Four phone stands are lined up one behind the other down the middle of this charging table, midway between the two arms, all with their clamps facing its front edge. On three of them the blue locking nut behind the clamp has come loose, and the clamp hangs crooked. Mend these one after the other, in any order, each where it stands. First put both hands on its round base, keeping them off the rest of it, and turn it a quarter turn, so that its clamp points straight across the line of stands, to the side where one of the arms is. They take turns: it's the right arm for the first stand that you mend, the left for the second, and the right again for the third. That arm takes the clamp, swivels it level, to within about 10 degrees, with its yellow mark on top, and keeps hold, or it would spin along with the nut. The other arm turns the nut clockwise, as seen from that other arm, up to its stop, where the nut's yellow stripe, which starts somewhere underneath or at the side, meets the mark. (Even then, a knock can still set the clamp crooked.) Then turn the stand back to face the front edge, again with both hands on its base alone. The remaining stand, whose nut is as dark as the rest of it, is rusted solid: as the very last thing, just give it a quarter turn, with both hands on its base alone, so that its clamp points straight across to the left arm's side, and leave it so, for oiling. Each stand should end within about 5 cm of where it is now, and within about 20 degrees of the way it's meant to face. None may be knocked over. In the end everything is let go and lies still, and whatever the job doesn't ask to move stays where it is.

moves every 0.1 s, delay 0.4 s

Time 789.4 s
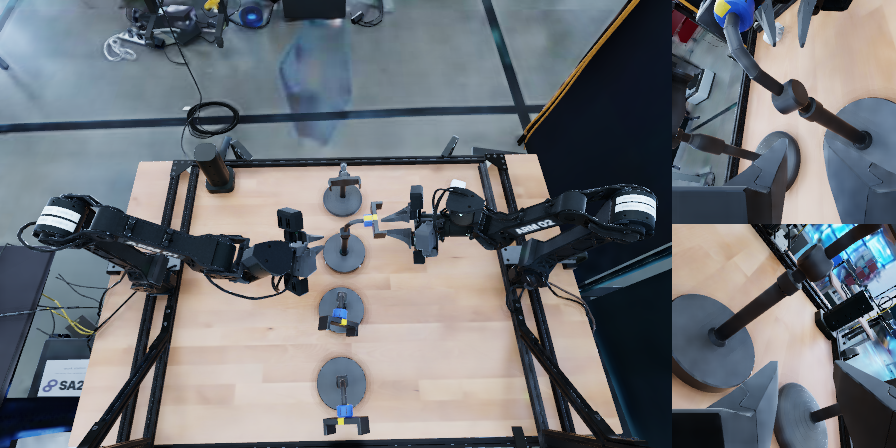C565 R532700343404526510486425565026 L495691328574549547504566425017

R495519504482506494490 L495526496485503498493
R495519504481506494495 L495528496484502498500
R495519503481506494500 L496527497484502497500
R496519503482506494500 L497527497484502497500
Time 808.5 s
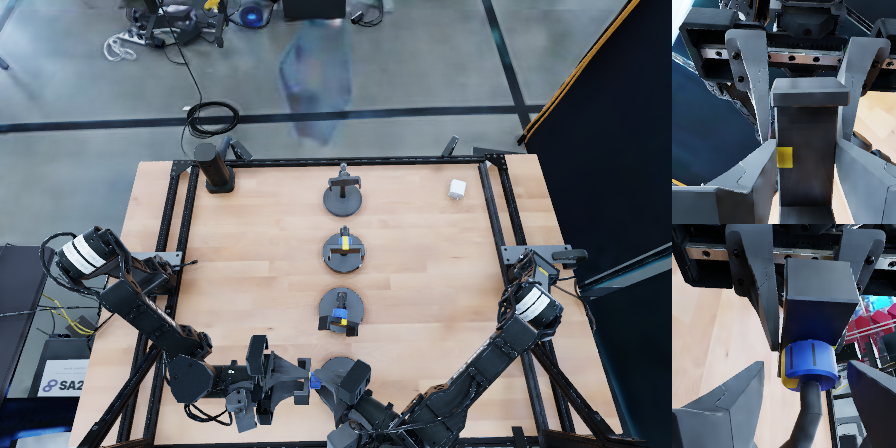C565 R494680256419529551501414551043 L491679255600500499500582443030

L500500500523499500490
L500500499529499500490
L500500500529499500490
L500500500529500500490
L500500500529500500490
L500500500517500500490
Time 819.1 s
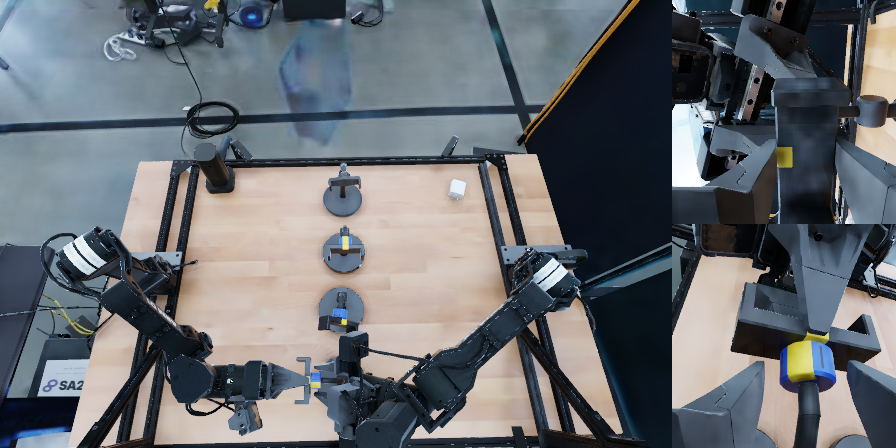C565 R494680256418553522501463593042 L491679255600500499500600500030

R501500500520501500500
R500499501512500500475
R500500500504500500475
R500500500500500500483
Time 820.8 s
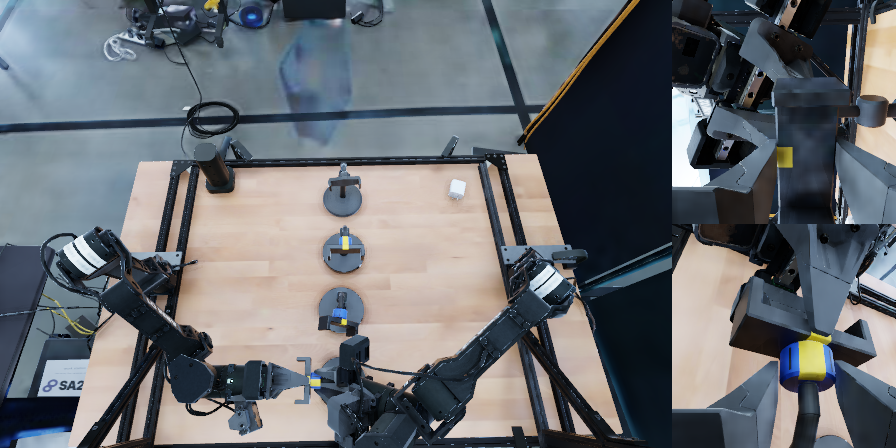C565 R494680256418552526501456590028 L491679256600500499500600500030

R500501499481499500490
R500501499480499500490
R500500499480499500490
R500501499480499500490
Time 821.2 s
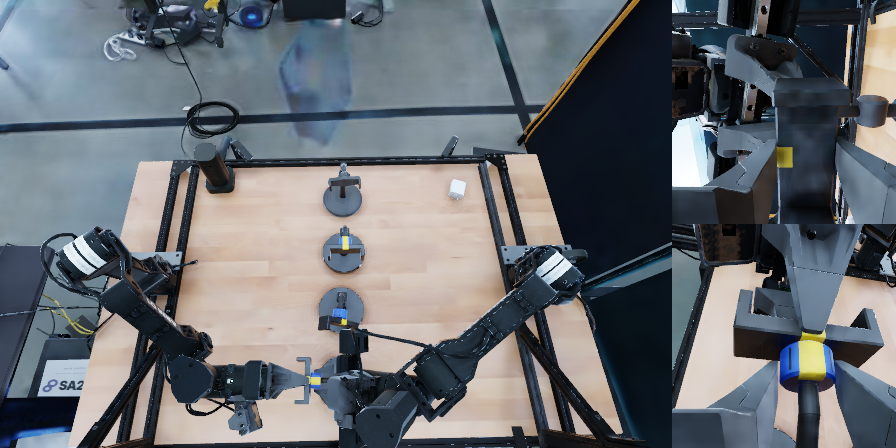C565 R494680256418557511501483598028 L491679255600500499500600500030

R500500500488500500517
R500500500496500500517
R500500500500500500514
hold
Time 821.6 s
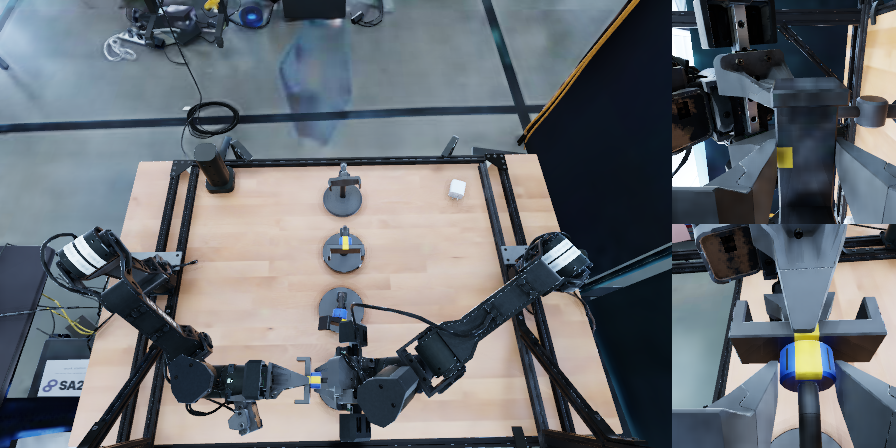C565 R494680255418557495501509600028 L491679256600500499500600499030

hold
hold
hold
hold
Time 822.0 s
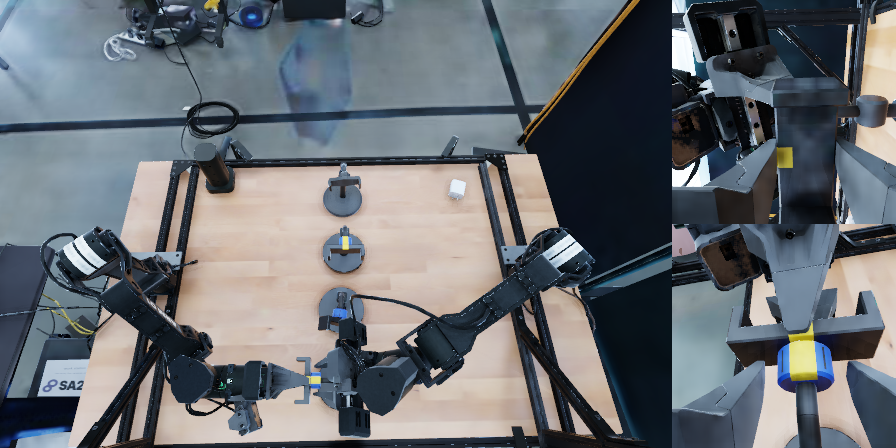C565 R494680256418557491501517599042 L491679255600500499500600500030

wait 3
R501499500 L500501500500500500531
R502499500 L500500499500501500531
R505497501 L494500500500500500523
R509495501 L488501500500500500505
R515491502 L480501500
R519489502 L475500501
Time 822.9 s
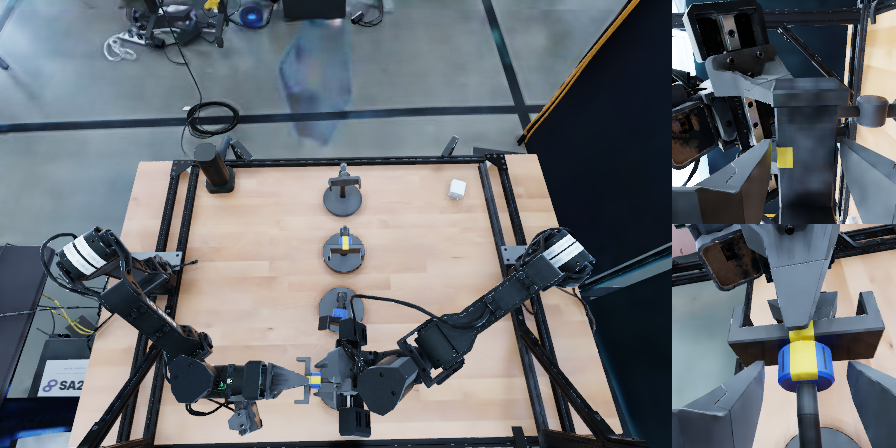C565 R494680255418557491501517598042 L491679255600500499500600500046

R522495501 L480509502493498503500
R523502499501501500500 L489515505486495505500
R522512498502501499496 L496520506482494506493
R520513497502501500500 L497521506482494506493
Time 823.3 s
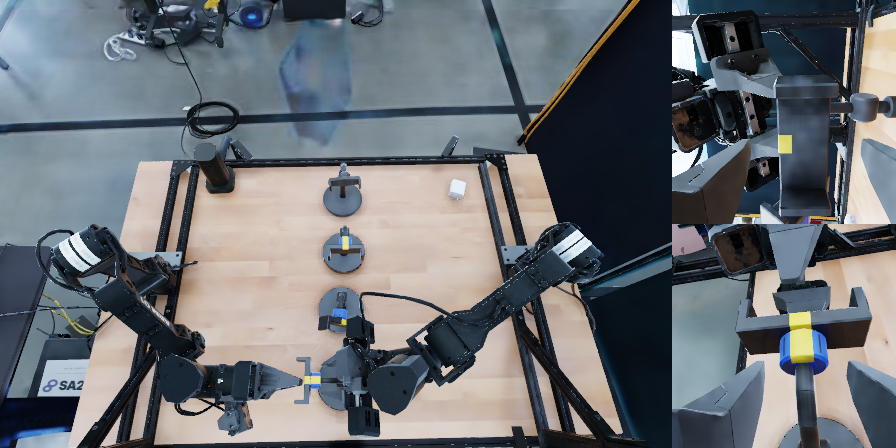C565 R498678256418557491500517599042 L487679255600500499500600500060

R517517496502500500491 L499520505482494506487
R516518496502500500493 L500520505482494506491
R514520495502500500489 L501520505482495506486
R513520495502500500492 L502520505482495506491
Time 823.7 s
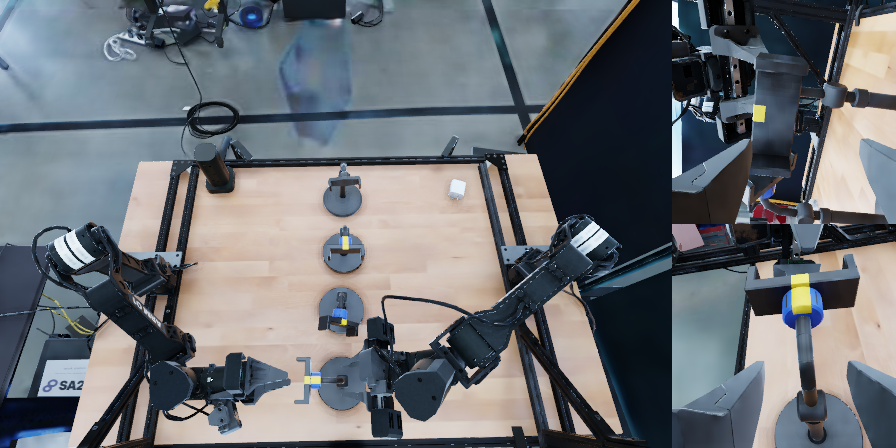C565 R508678255418557492501515599042 L481684257600506504495598481056

R512522495502500500488 L503520504482494506486
R511522495501500500492 L504520504482494506491
R509523495502500500488 L504520505482495505486
R508523494502500500492 L504520504482495505491
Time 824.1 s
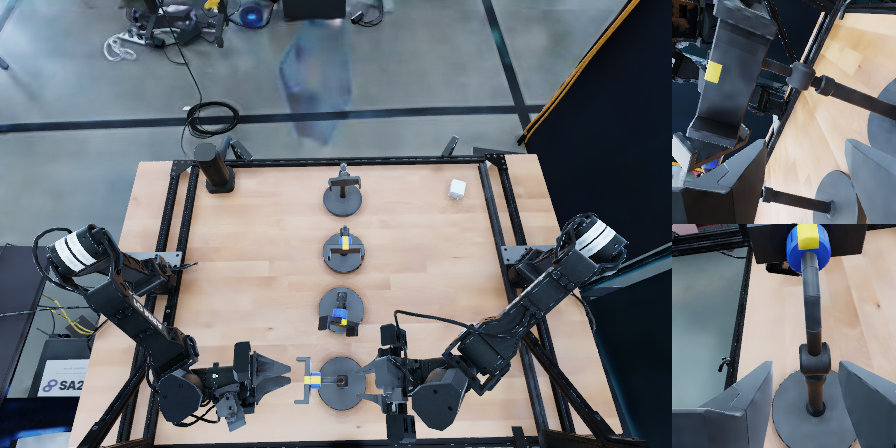C565 R514686254418557494501512599032 L481692259598516510490590457040

R508524494502500500489 L504519504482495506486
R507524494502500500492 L504519504482495506491
R507525495502501500492 L505519504482494506490
R506524495502501500495 L506519504482494506494
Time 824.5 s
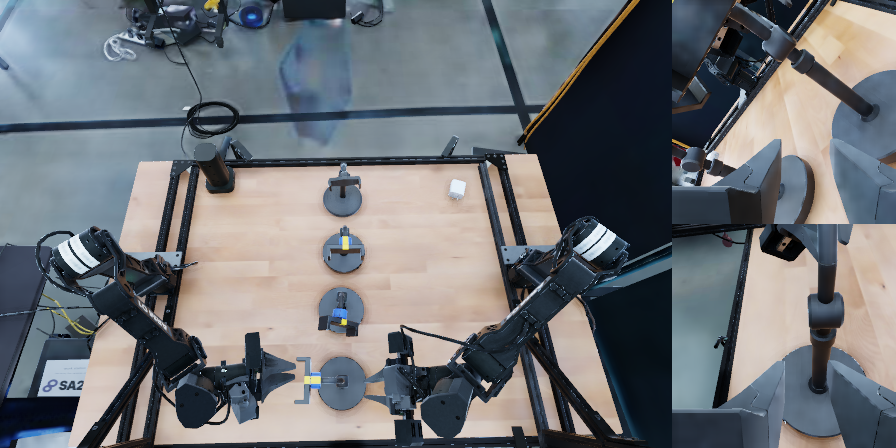C565 R518694252418557495500509600019 L482700261596526512488575435023

R505524495502500500492 L505519503482495506491
R505525495502500499495 L505520504482495505500
R505525495 L505519503482495505500
R504525495502500500500 L505520504482495506500
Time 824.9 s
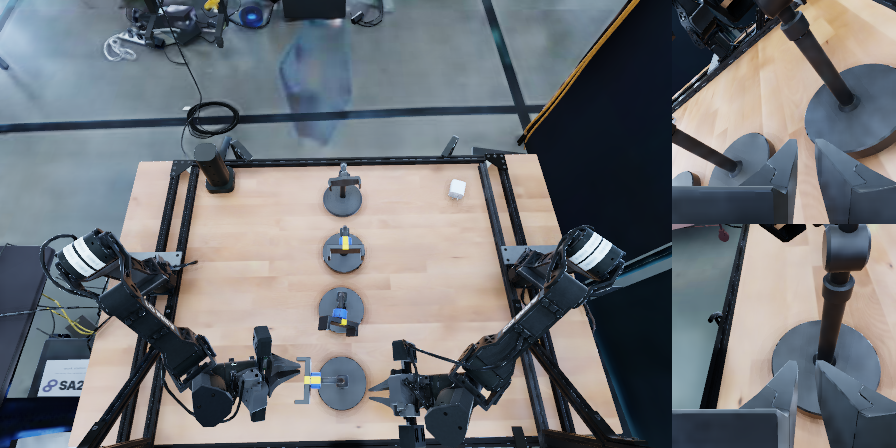C565 R521704249418557497500506600007 L484708262592537512488555417007

R503523495 L505518504483495506500
R502519496502500500500 L503516503486496505500
R501515497 L503513503489496504500
R501509498 L501508502494498502500
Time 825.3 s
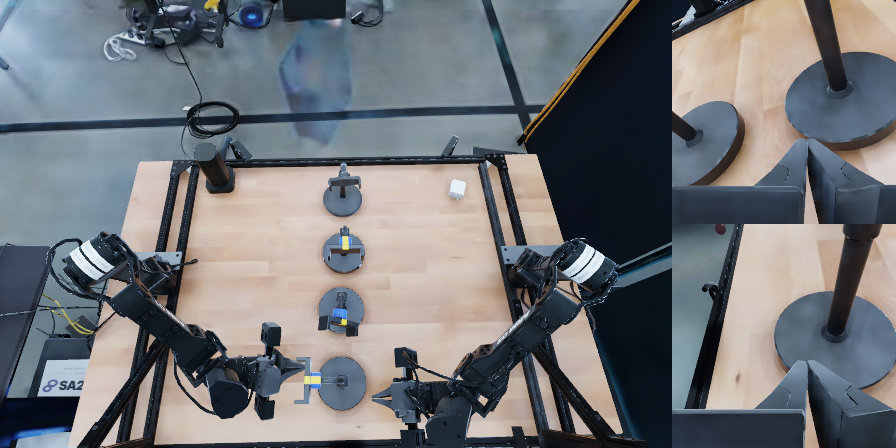C565 R523713247418558498500504600000 L486716264588547508492532406000

R501507498 L501505501495499501500
R500507498 L501505501494499501500
R501509499501500500500 L501507502494498502500
R501508500 L501506502496498502500
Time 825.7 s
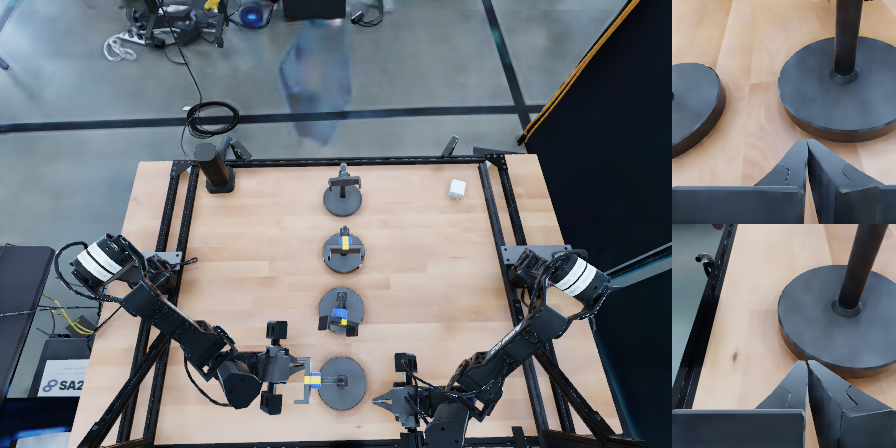C565 R524720246418558499500501600000 L487721265585553504496514401000

R501506499 L501504500496499502500
R501506499 L501504501496499501500
R500505499 L500505501497499501500
R500506500501500500500 L500505502497499501500
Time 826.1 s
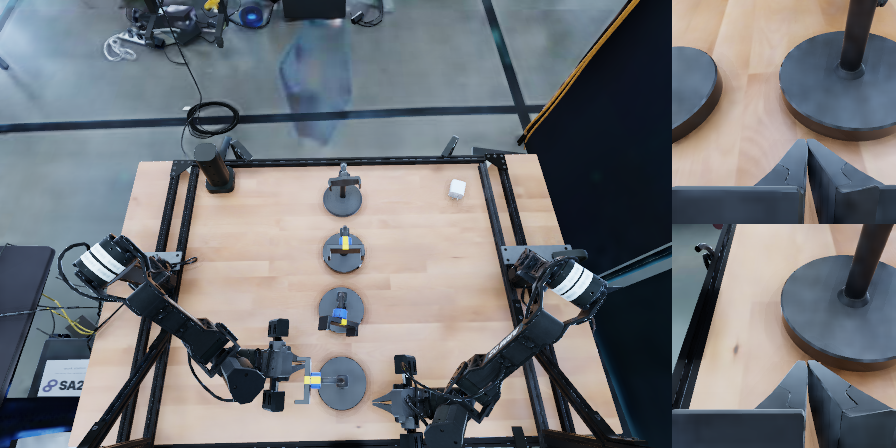C565 R524723245418557499500501600000 L488723265583555502498506400000

R500504500 L500504501
L500502500
hold
hold
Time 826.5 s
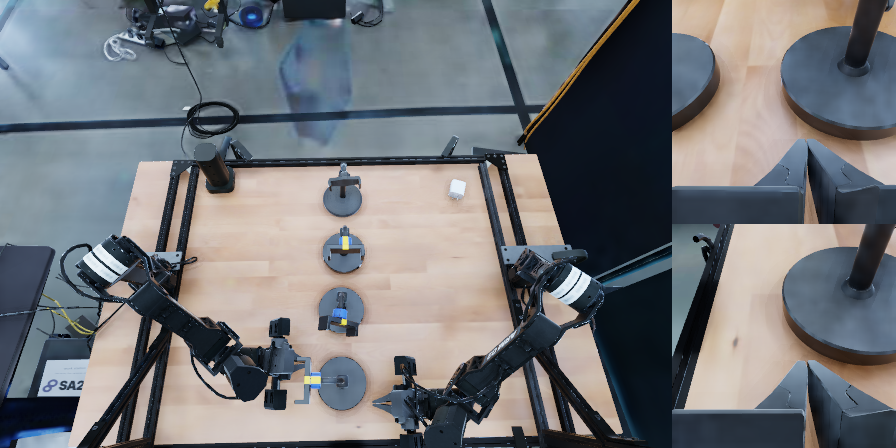C565 R524725245418557499500501600000 L488725266583556501500502400000

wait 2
R490504496 L510504504
R481508493 L520508507
R482506497 L519507504
R488504504 L512505495
R491503511 L507500489
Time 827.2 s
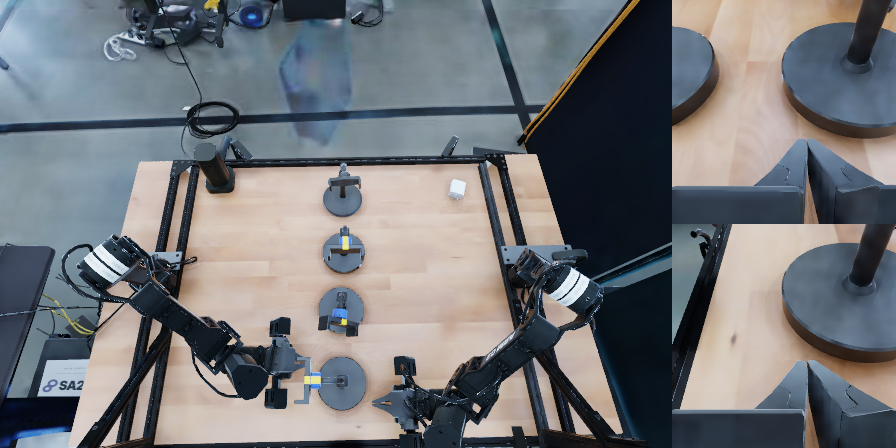C565 R524726245418557500500500600000 L489726266582557500500500400000

R491500515 L505496487
R498499514 L499496488
R503499514 L495497487
R504499517501503501500 L495497486
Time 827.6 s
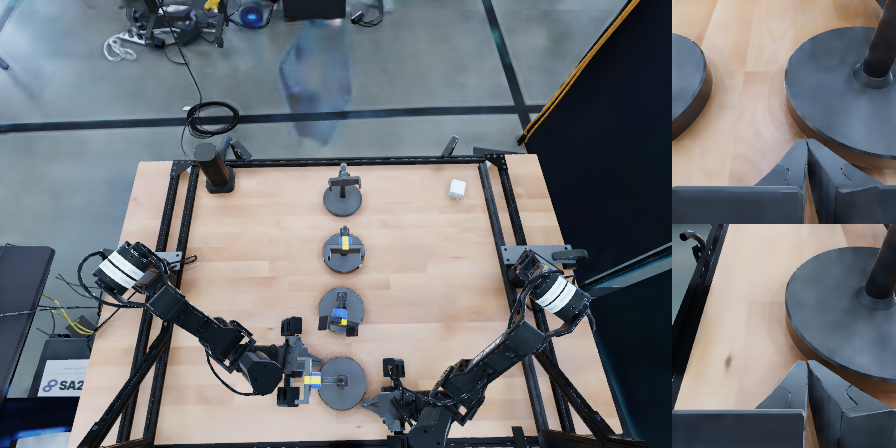C565 R518728245418557499500500600000 L495728266582557500500500400000

R503498517501503501500 L496497486
R503499517 L498498487
R502498517 L499498487
R500498516 L500498486
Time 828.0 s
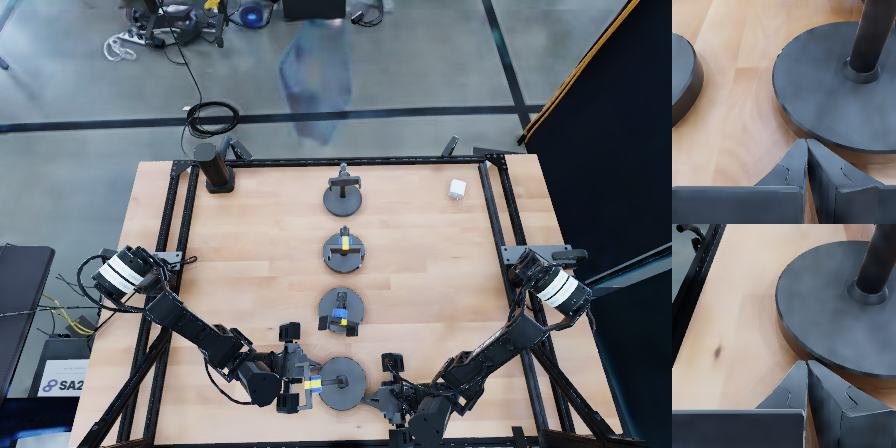C565 R519729247419559496496501600000 L493728264581558503501503400000

R498499517 L501498485
R497497516 L503497486
R496496516 L504497487
R494496515 L506496488
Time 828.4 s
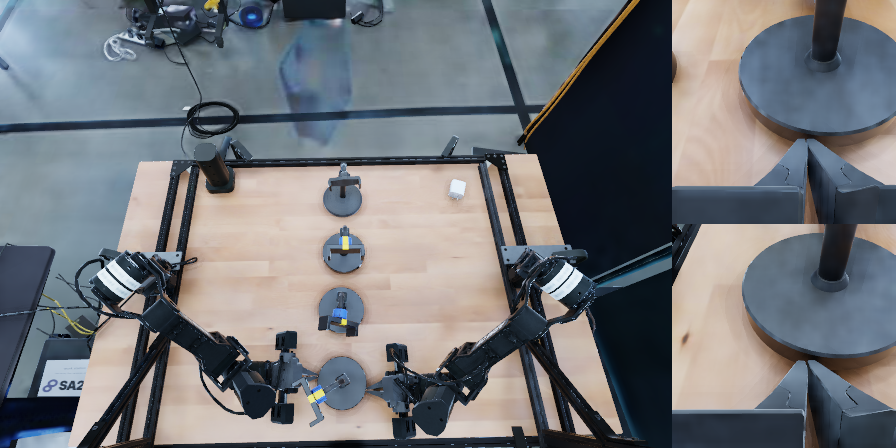C565 R522729253419559498498500600000 L491729258581558500499502400000

R494496514 L507496489
R492494512 L509496491
R491494509 L510496492
R490494506 L511497492
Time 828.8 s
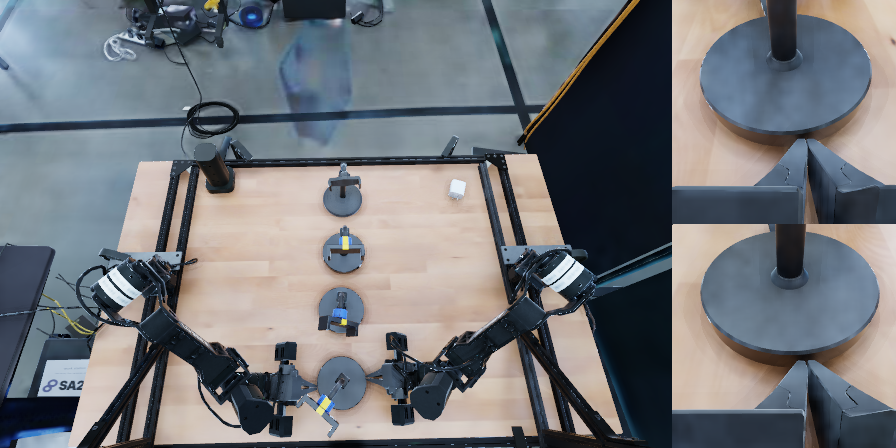C565 R521729259419559500499499600000 L491729252581558499498501400000

R490493504 L513498494
R496496504 L506498493
R501499504 L497498492
R507493503 L491493495
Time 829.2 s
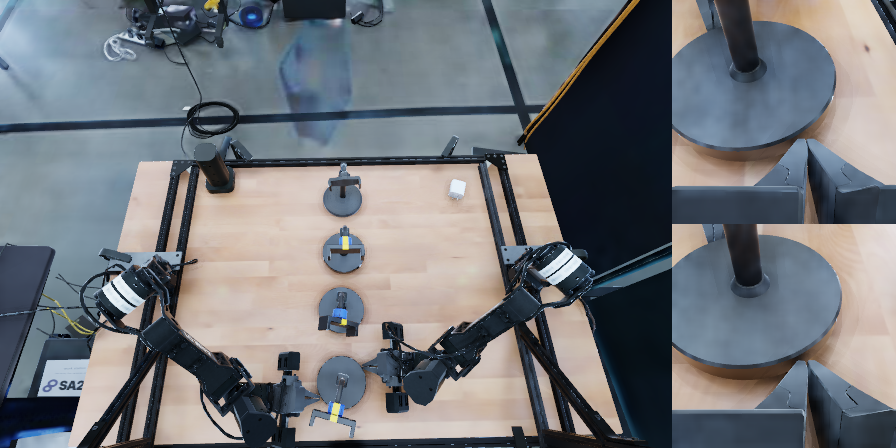C565 R519729265419559502501498600000 L493729247581559498497501400000

R511488504 L488487496
R515481502 L484482498
R518478501 L483478500
R511485500 L489486501
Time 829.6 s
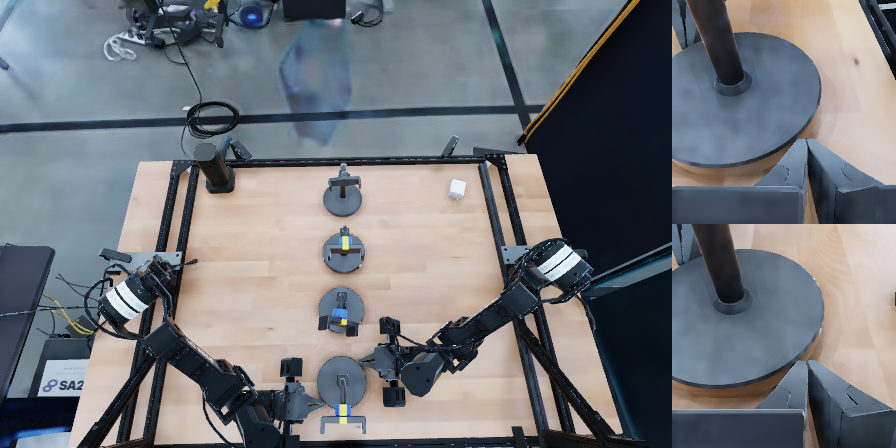C565 R518728267418558500500500600000 L495728244582557500499501400000

R504495500 L497495501
hold
hold
hold
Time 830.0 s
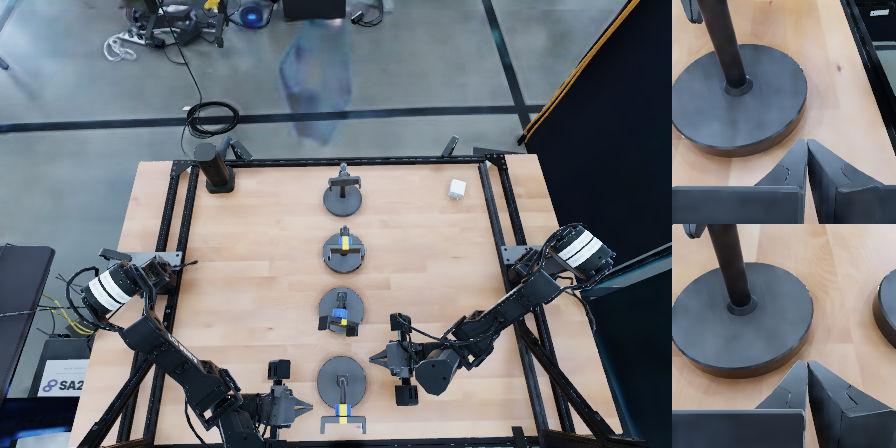C565 R524721267418557500500500600000 L489721243582557500499501400000

hold
R500501504 L500501511
R499501506 L499502521
R499502509 L499502532
R500503510 L497502535
R500503508 L498501527
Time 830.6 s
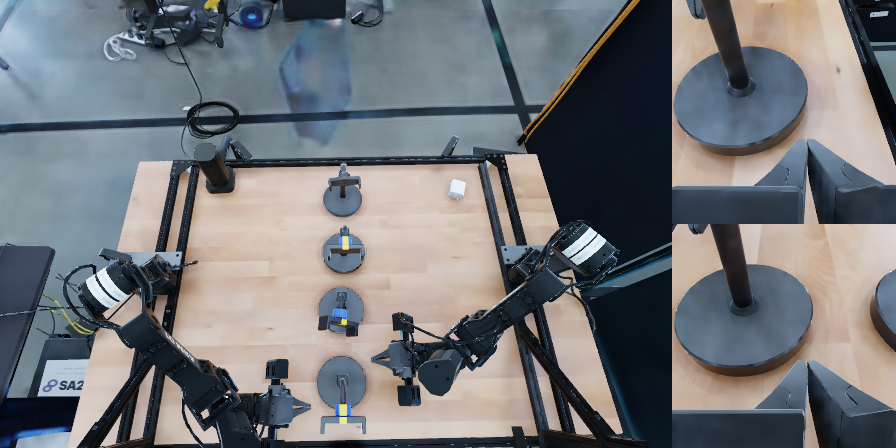C565 R524720268418557500500500600000 L489720244582557500500500400000

R501503508 L498502527
R500502508 L497501532
R500503509 L497502535
R500502510 L498501534
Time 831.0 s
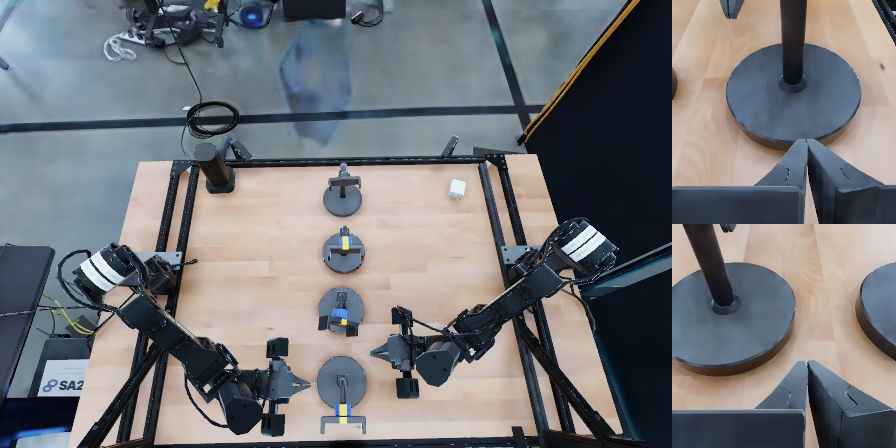C565 R524721271418558500500501600000 L488720255582557500500500400000

R501503510 L498502536
R500503510 L497502535
R500503509 L498502535
R500503510 L499502535
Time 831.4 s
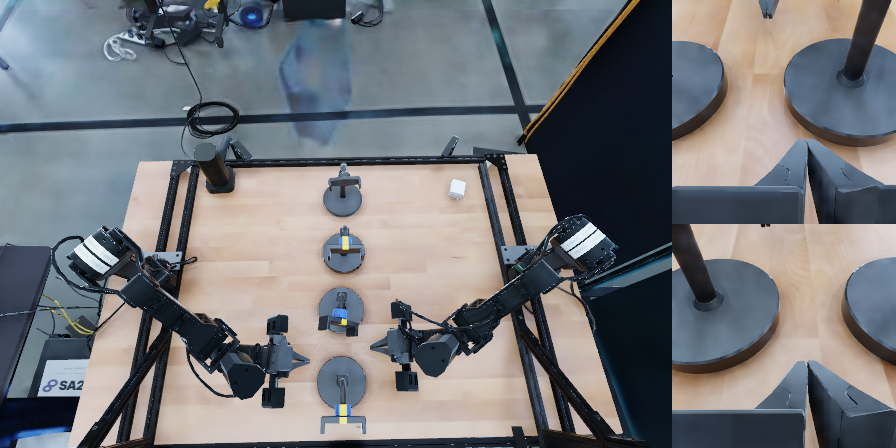C565 R524722275418558500500501600000 L487721268582557500500500400000

R501503509 L499503534
R501503509 L500504533
R500503509 L501504533501500500500
R500503509 L501504532
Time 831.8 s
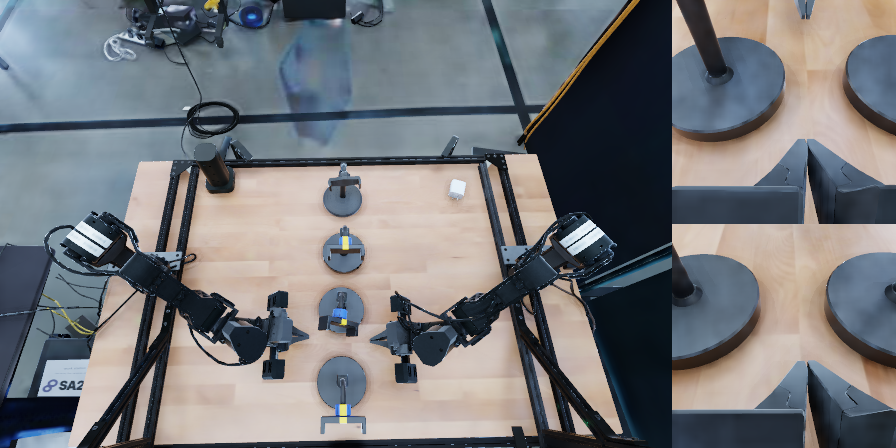C565 R524723279418558500500501600000 L487721282582557500500500400000

R501502506 L501502519
R500501504 L502503515
R500501504 L502504514
R500502504 L502505515
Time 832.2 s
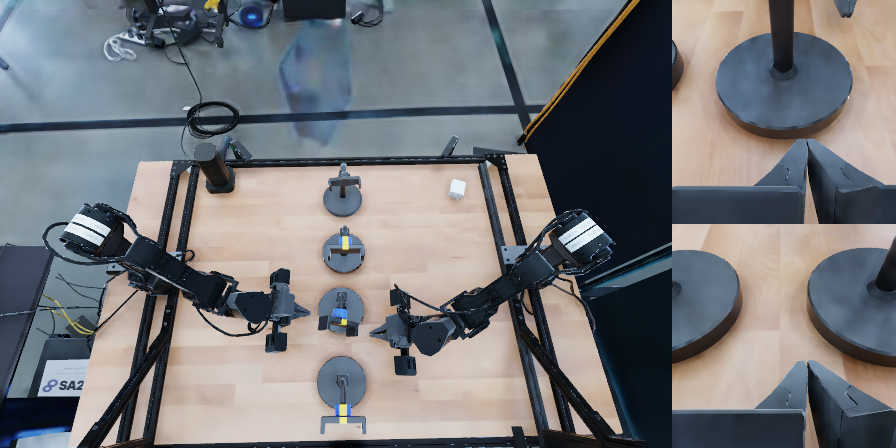C565 R524724282418558500500501600000 L487722295582557500501500400000

R501502504 L502504511
R500501502 L502503510
R501501502 L501502508
R500501501 L500502506
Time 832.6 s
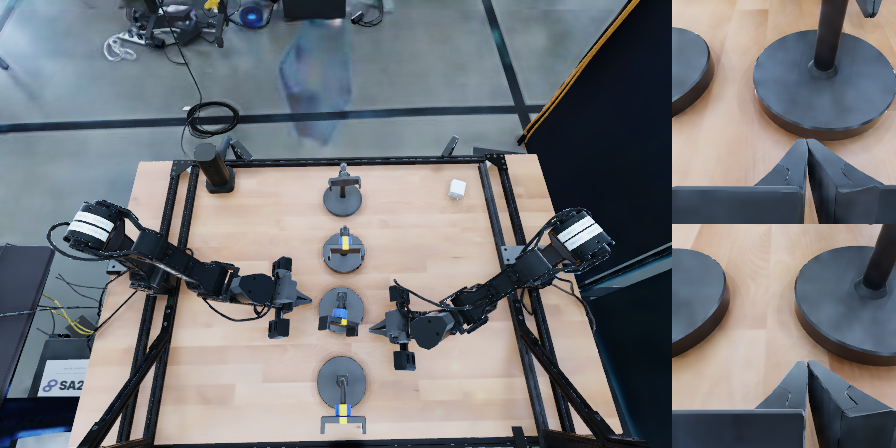C565 R524725285418558500500501600000 L488724302582557501501500400000

R501501502 L500502505
L501503505
R500501501 L501502505
R500501501501500500500 L501501505
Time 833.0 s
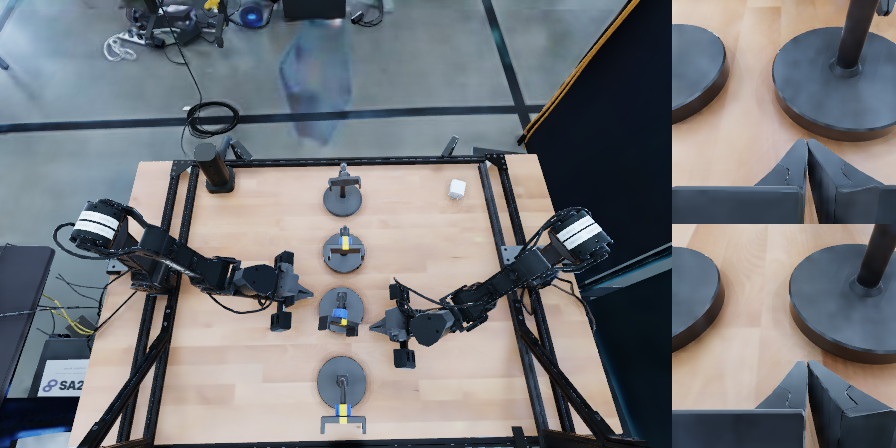C565 R524725286418558500500501600000 L488724306582557501501500400000

L501501504
hold
hold
hold
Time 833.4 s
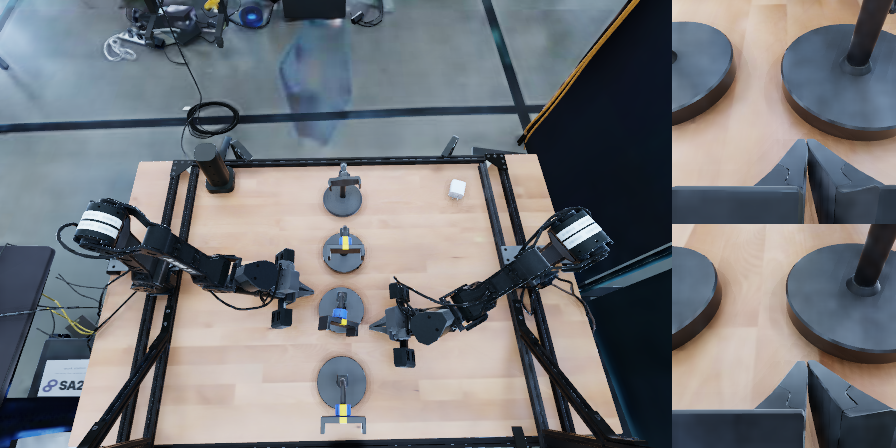C565 R524725286418558500500501600000 L489725308582557500501500400000

hold
R490504496 L510504504
R479507493 L520507507
R481507498 L518507503
R488505505 L512505495
R493502511 L507501489
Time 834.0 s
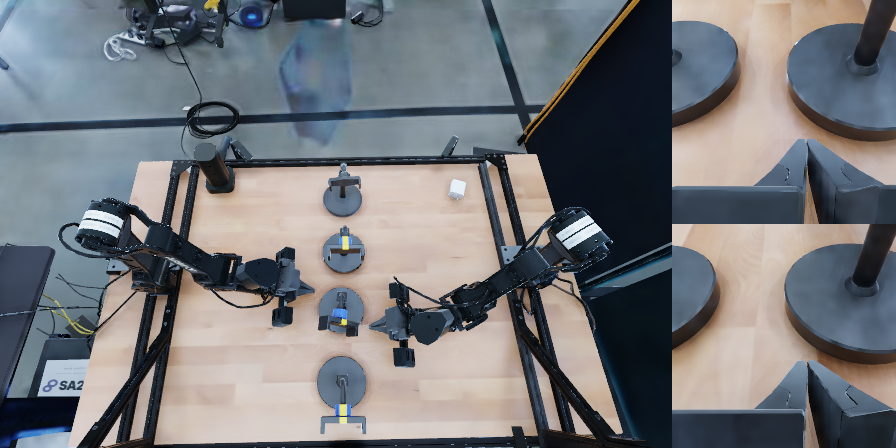C565 R524726286418558500500500600000 L489726309582557500501500400000

R493499514 L506497488
R499498512 L500496488
R504497513 L496496487
R506498514 L495497486
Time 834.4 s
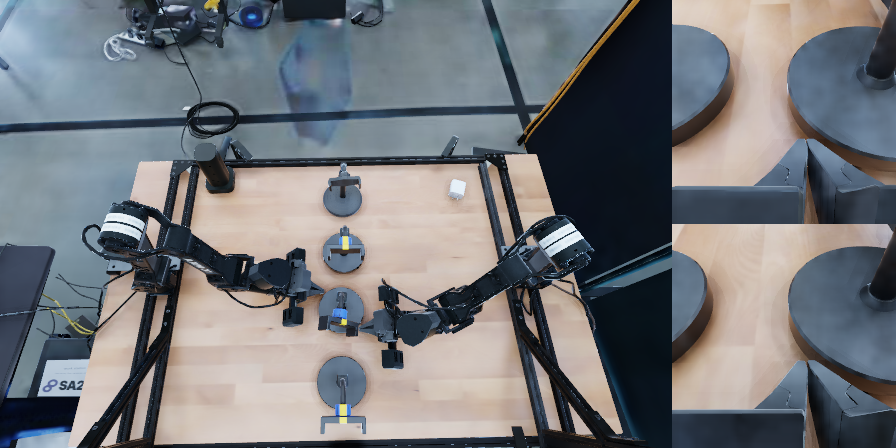C565 R518728286418558500500500600000 L495728309582557500500500400000

R505497514 L496497486
R503497515 L497497485
R502497515 L498497485
R501497515 L499497487
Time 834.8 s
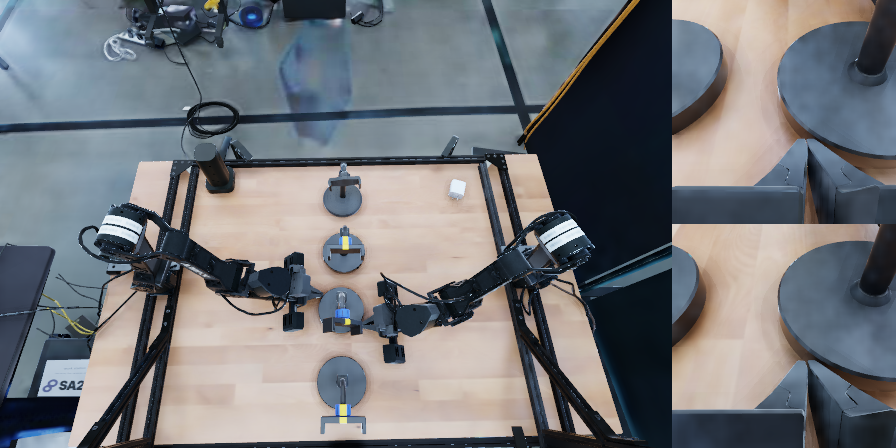C565 R519729288419559497497502600000 L494729306581559504503502400000

R500498515 L500497487
R498497514 L502496486
R497496514 L502497487
R497496513 L504496487
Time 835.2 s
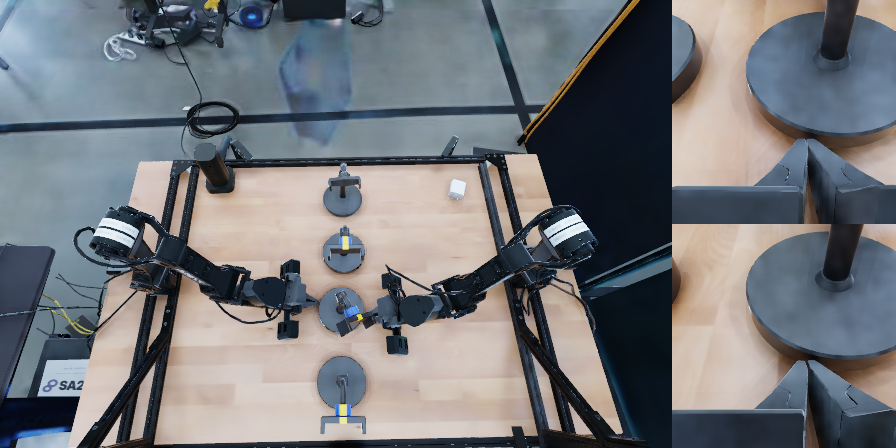C565 R522729293420559499499501600000 L492729301581559502501501400000

R496496512 L505496489
R494495511 L507496489
R492494510 L508495490
R491494509501500502500 L509495491
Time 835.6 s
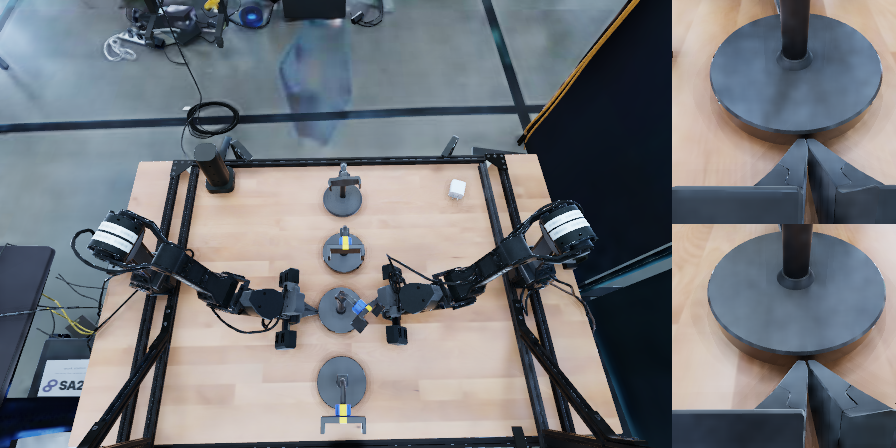C565 R522729299420559500500500600000 L491729295581559500499501400000

R490494507 L510496492
R489495506 L511497493
R488495505 L511498495
R494497505 L505498494
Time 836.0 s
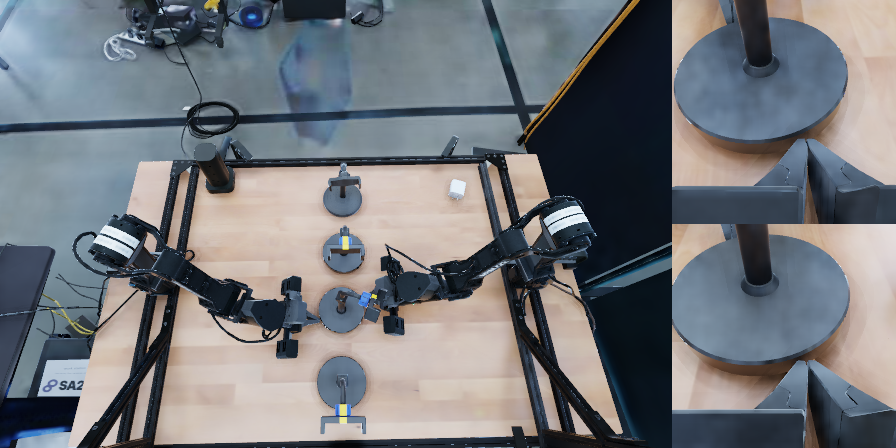C565 R520729305420560501502500600000 L493729290581559499498500400000

R501500507 L499499494
R507494505 L492494496
R512488504 L487489496
R515481502 L483482498
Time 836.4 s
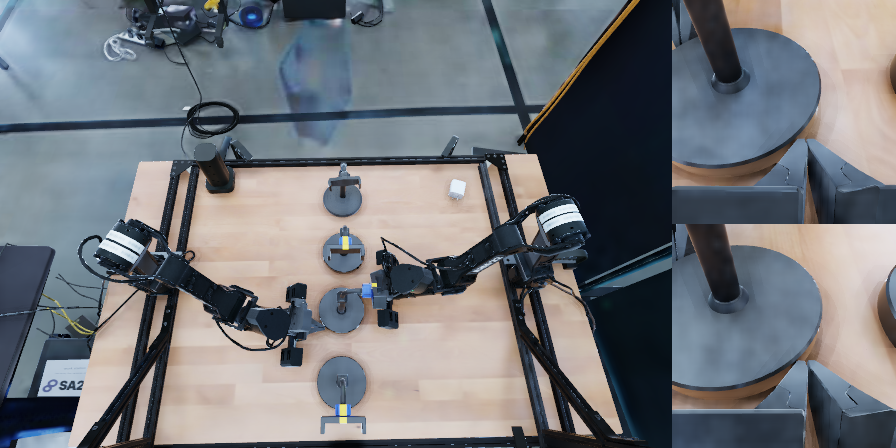C565 R518728309419559503503499600000 L496728286581559498497500400000

R518478501 L483477500
R511486500 L490485501
R504496500 L496495501
hold
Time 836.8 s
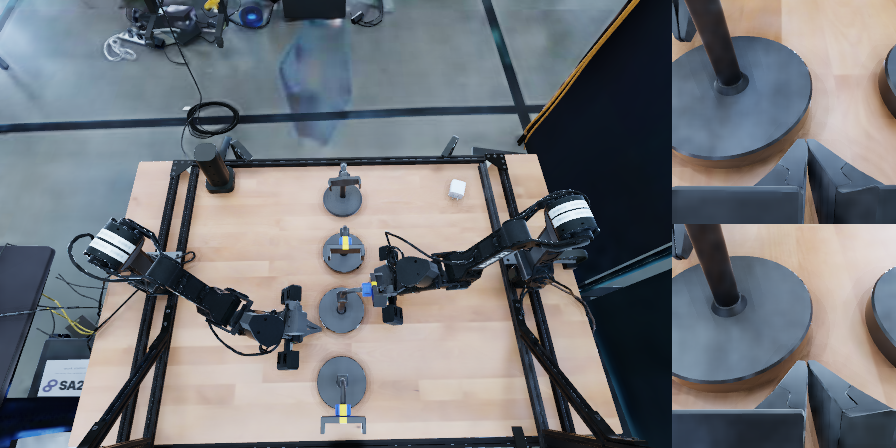C565 R520725310418557500500500600000 L493725285582557500500501400000

hold
hold
hold
R501495499503499502500 L500494501499500501500
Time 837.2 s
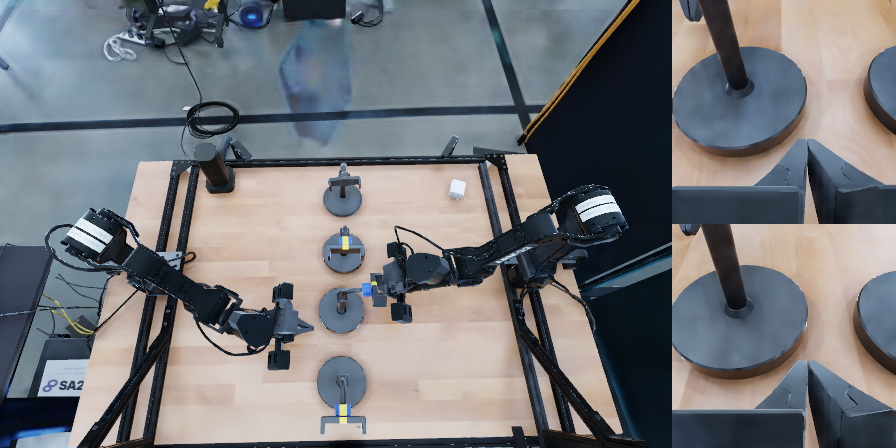C565 R524720310418558500500500600000 L489720284582557500500501400000

R503490497505498504500 L501487503
R506486496509497506514 L502478504499500503514
R507482495511497507509 L502474506499500504507
R508478495514496509519 L504469507498500504511
R509477495514496509513 L506468508498500504505
R509476494514495510523 L508468508499500504514
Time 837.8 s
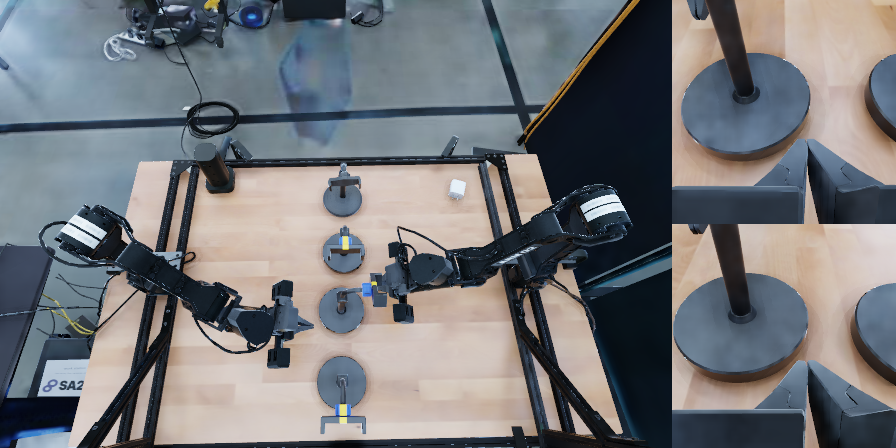C565 R524717309416554501499495600001 L490716285581558500500500400001

R509476495514495510517 L508468509499500504509
R509477494515496510524 L509469509498500505514
R509476494515496510517 L511469509498500505510
R509477494514496509524 L513469508498500504515
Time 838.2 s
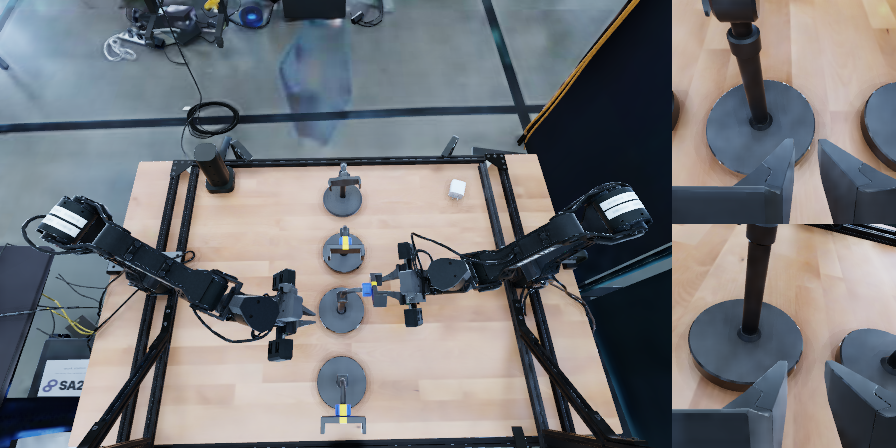C565 R527708307410543505494477597022 L492705288578563499501497400014

R509476494514495509517 L514470508499500504510
R509476493515495510517 L515471508499500504510
R508477494515496510510 L516472508499500505505
R507476493514496510506 L517473508498500505500
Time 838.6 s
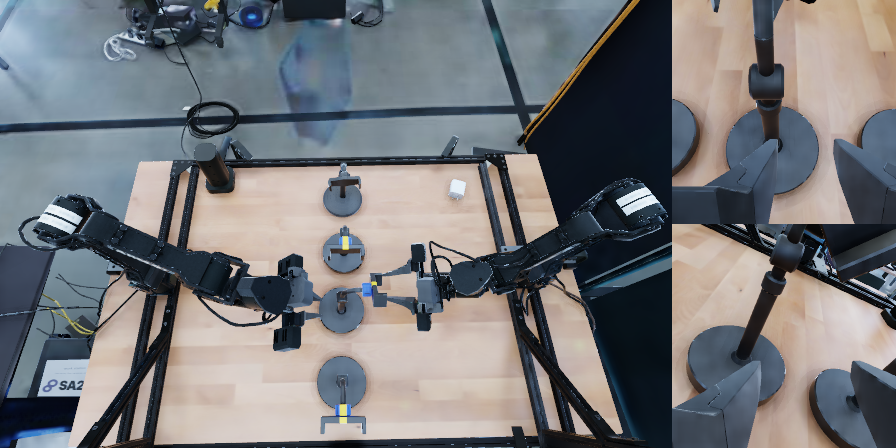C565 R530699305404529506493457590050 L496692292574568498501495400031

R507476492514496510500 L519473508498500504500
R504476491515495510500 L520475507498500504500
R502476491515495510500 L522475507499500505500
R500485495509497506500 L513485504499500503500
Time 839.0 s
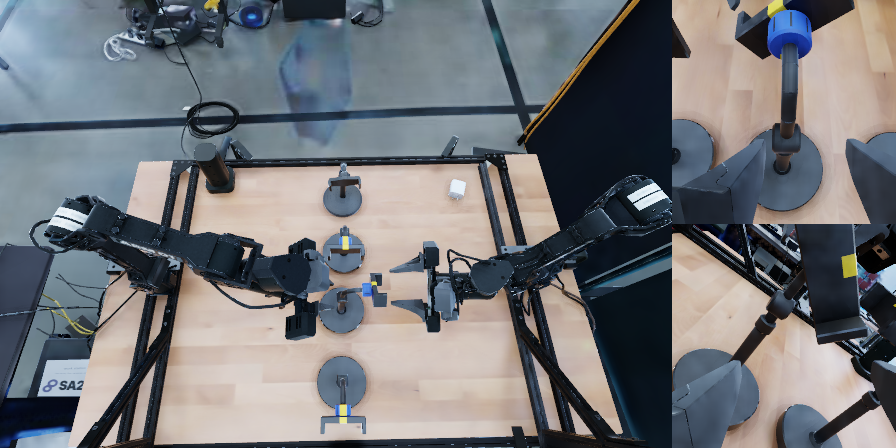C565 R533690302401516503493441580068 L501682295570571497502494400043

R500495498503499502500 L504495501
L500502499
hold
hold
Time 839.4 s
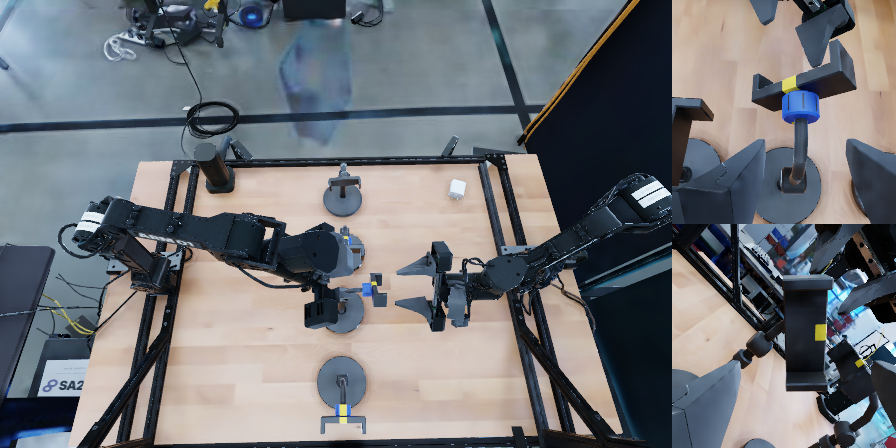C565 R534680299400501498498424565068 L510671298565576496503492400043

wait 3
R491500500500500500494 L506506500
R483501499500500500494 L511512499
R487500499500500500495 L509510499
R489499499500500500490 L508509499
R488499500500501500490 L508508499
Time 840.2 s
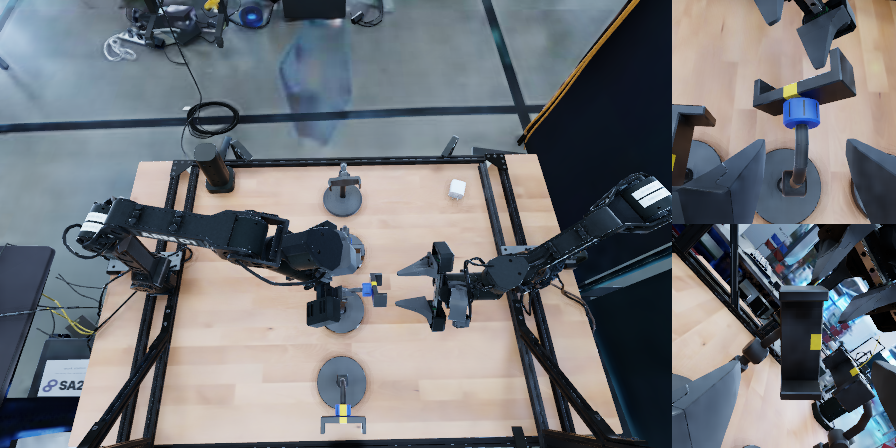C565 R534679298400500497498423564068 L511671298565576495503491400043

R487500500500501500493 L508509499
R490500499 L507507500
R492499500 L505506500
R494500500500499500490 L504504499
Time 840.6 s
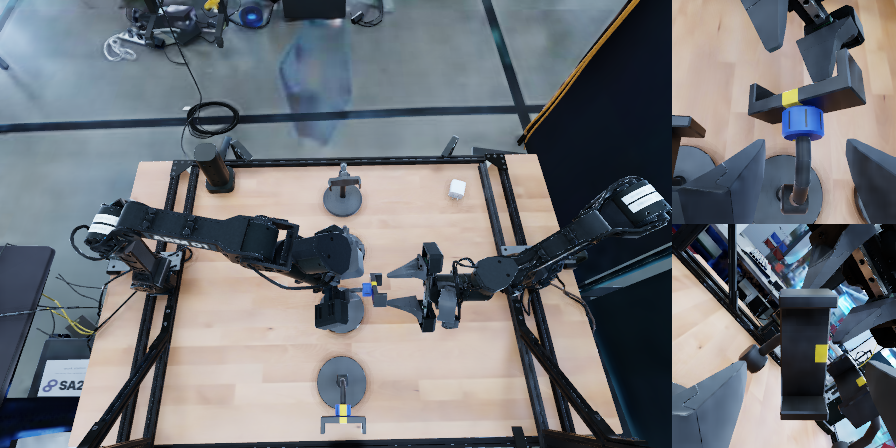C565 R528679298400500498498423564060 L514675297565576495503491400043

R495501500500500500490 L504504500
R495500499500500500493 L504504500
R495500499 L504503500
R494499500 L503504499
